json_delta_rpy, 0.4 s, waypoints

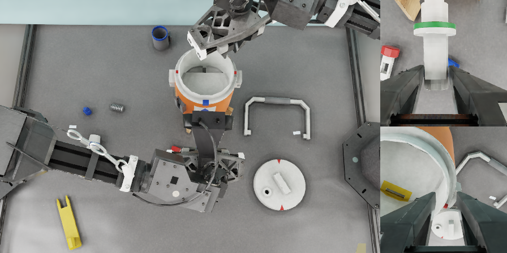R 172 -76 245, 0 0 -100, 51 -86 0, 18. L 5 -37 92, 50 -1 -86, -2 -100 0, 23. Camera -145 -12 810, 28 1 -96, 2 -100 0

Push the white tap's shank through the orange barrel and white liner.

{"right": {"position": {"x": -1.1, "y": -3.6, "z": -20.3}, "rotation": {"roll": -0.5, "pitch": 0.1, "yaw": -0.1}, "grip": 0.26}, "left": {"position": {"x": 12.4, "y": 0.4, "z": 0.1}, "rotation": {"roll": 0.3, "pitch": -0.1, "yaw": 0.2}, "grip": 0.00}}
